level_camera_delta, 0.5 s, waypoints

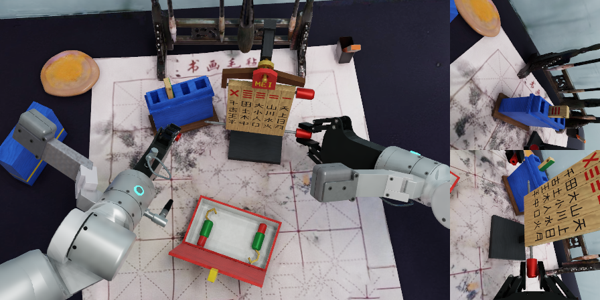R 125 709 350, -66 48 58, 10 -71 70, 15. L -83 711 348, 26 54 80, 42 -81 41, 13. Camera 808, 0 91 41, 100 0 0

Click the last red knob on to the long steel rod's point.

R500500500500500500485 L511494516500470481487
